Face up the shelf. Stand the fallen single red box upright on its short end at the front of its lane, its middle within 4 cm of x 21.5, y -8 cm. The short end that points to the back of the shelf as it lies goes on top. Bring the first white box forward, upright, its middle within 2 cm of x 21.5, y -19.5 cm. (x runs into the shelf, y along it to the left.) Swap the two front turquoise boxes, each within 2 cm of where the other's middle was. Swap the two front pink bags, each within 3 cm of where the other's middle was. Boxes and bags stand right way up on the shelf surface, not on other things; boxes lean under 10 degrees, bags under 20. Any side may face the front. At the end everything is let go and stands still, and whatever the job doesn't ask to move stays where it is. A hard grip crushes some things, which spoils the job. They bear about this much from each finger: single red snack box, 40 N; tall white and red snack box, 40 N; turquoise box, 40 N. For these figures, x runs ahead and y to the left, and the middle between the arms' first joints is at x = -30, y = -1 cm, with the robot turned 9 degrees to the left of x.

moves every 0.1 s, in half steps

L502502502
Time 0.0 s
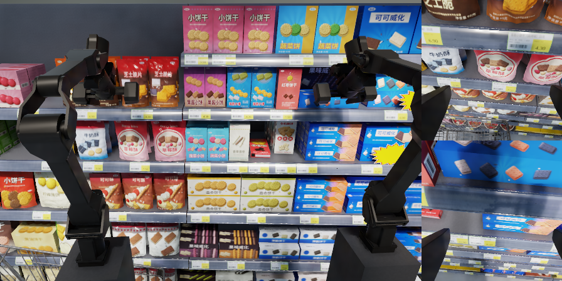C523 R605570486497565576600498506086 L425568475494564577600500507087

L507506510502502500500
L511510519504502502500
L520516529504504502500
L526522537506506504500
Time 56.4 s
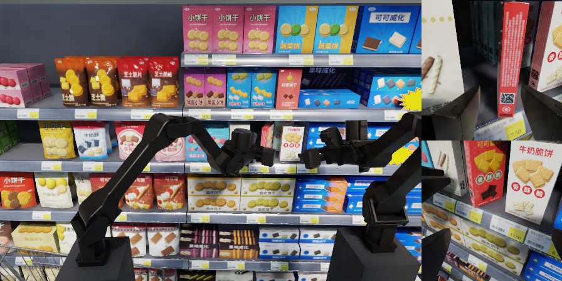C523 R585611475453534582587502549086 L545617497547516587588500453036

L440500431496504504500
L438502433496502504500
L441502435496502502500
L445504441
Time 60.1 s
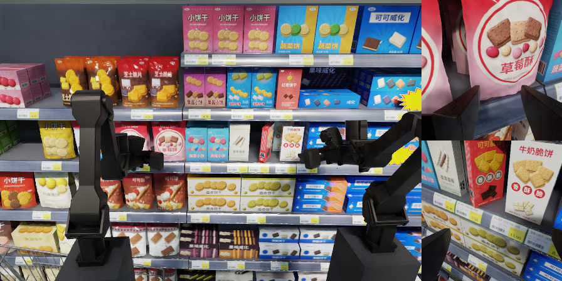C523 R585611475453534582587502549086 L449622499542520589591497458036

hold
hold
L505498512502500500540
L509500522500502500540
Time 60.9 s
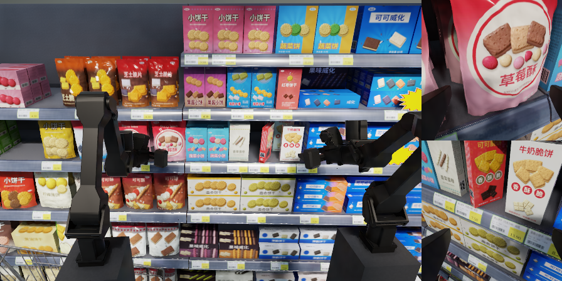C523 R585611475453534582587502549086 L452622505544520588590497456086

L513500527500504500500
L509502524
L509502524
L513502523500502500500
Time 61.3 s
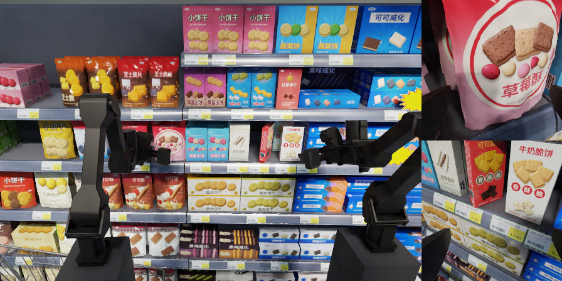C523 R585611475453534582587502549086 L455623510546520587589497454086

L515500525
L509500518
L507500518500502500500
L509500520
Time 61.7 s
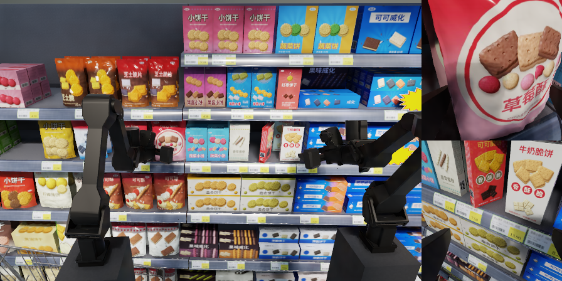C523 R585611475453534582587502549086 L457623514546520586588497453086

L511502521500502500500
L511500519
L507500512
L504500502500502500500
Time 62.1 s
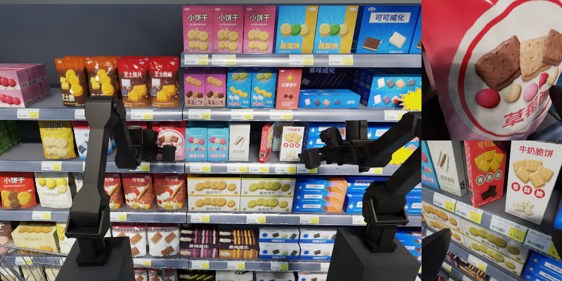C523 R585611475453534582587502549086 L459623516548520586588497452086

L506500496
L506502494
L504502494
L503498490
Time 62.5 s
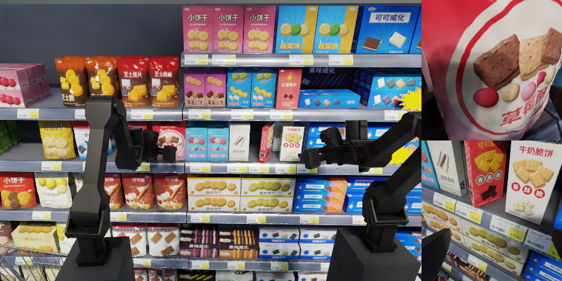C523 R585611475453534582587502549086 L459623515548520585587497451086

L503500488
L503500488
L501500490
L501500490500502500500
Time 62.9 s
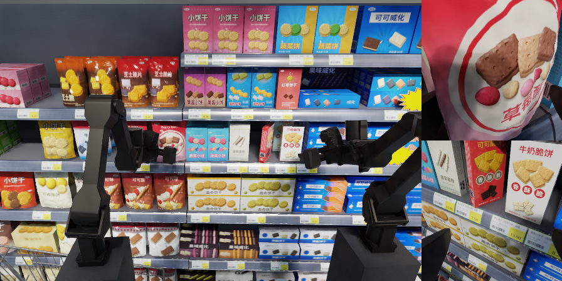C523 R585611475453534582587502549086 L460623513548520585587497451086

L500498492
L500500494
L502502492
L502500492
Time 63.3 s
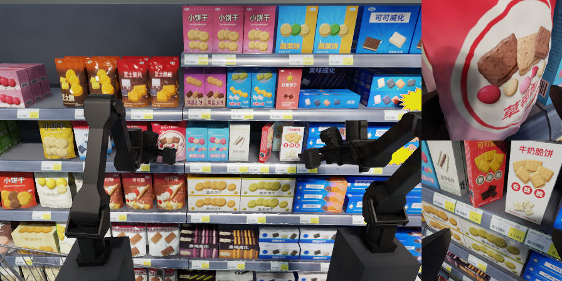C523 R585611475453534582587502549086 L460623511549520585587497451086

L502500492
L500500492
L501500490
L502498492
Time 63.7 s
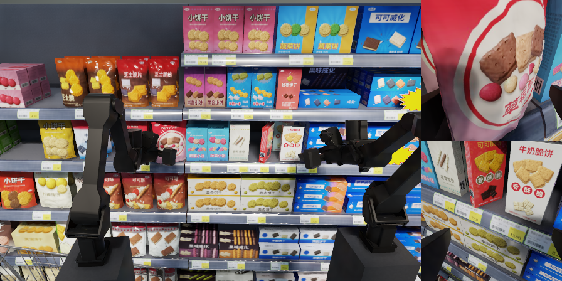C523 R585611475453534582587502549086 L460623510549520585587497450086

L502500492
L502500492
L500502494
hold
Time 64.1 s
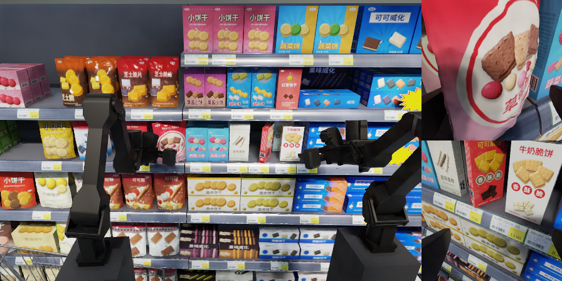C523 R585611475453534582587502549086 L460623508549520585587497450086

hold
hold
L498500494
L493500486
L493500482
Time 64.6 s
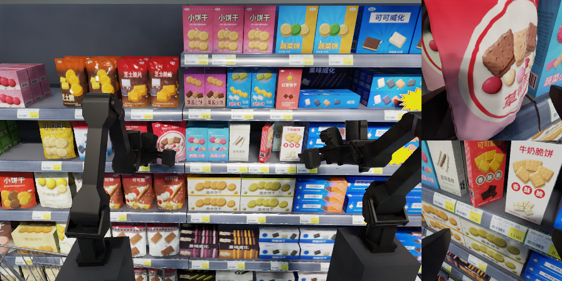C523 R585611475453534582587502549086 L460623507549520585587497451086

L493500482
L500500496
L506500508
L509496516
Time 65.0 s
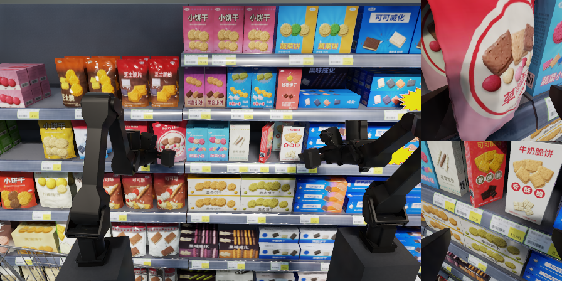C523 R585611475453534582587502549086 L460623506549520585587497450086

L509500514
L507500514500502500500
L507500512
L505500510
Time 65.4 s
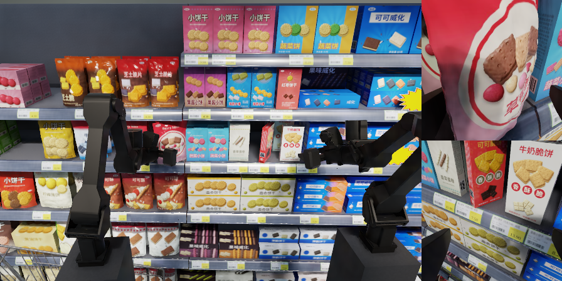C523 R585611475453534582587502549086 L461623509550520585587497450086

L504502508
L507500510
L504500508
L504500508
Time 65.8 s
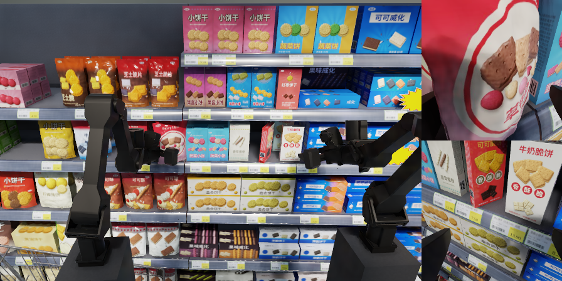C523 R585611475453534582587502549086 L462623510550520584586497450086

L502500508
L505500510500502500500
L507500510
L504502508
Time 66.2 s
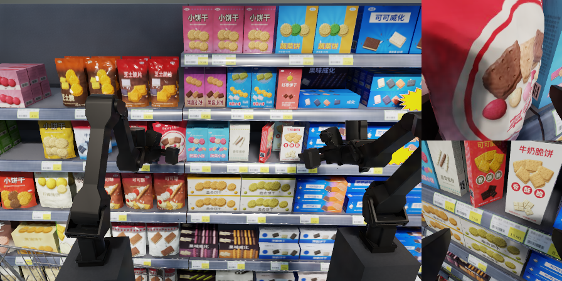C523 R585611475453534582587502549086 L463623512550520584586497449086

L504502508
L506500508
L504498508
L504500504
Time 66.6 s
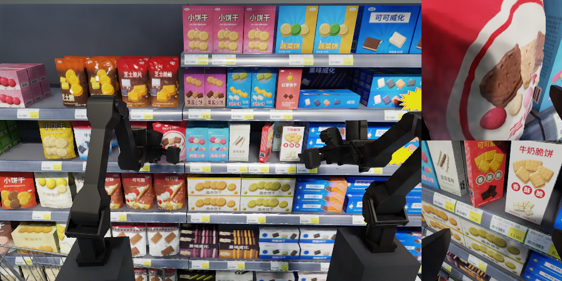C523 R585611475453534582587502549086 L464623513551520584586497449086

hold
hold
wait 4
L500502500500500500492
L498500500500500500492
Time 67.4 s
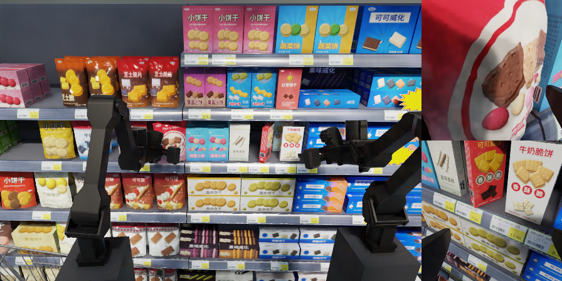C523 R585611475453534582587502549086 L464623513551520584586497449078

L500498500500500500485
L500498500500500500485
L500498500502500500485
L502500500500502500485
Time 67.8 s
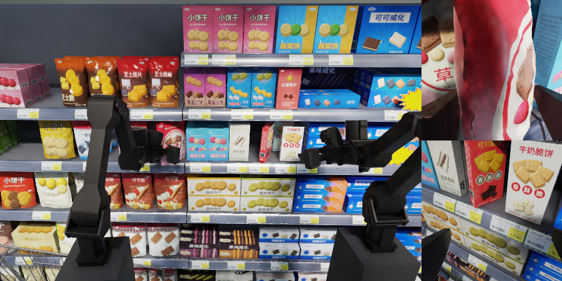C523 R585611475453534582587502549086 L464623513551520584586498449053

L500500500500500500485
L500500500500500500485
L498502498500500500485
L498502500500500500485
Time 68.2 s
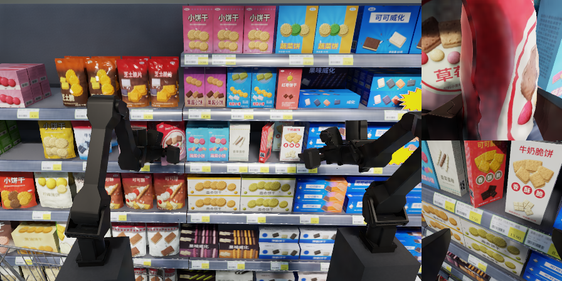C523 R585611475453534582587502549086 L464623513551520584586498449039

L502500500500500500485
L500500500500500500492
L500502500500500500492
L498496500500500500492
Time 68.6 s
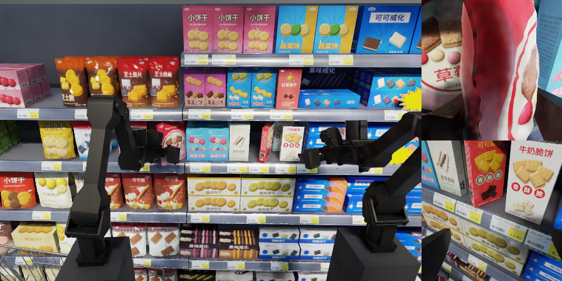C523 R585611475453534582587502549086 L464623513551520584586498449039

L500494500
L502494500
hold
L498496500
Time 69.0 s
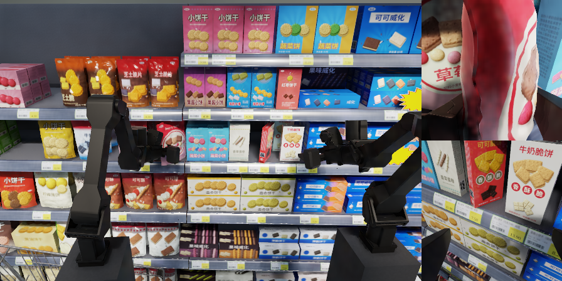C523 R585611475453534582587502549086 L464623513551520584586497449039

hold
hold
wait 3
L499500488
L492502460
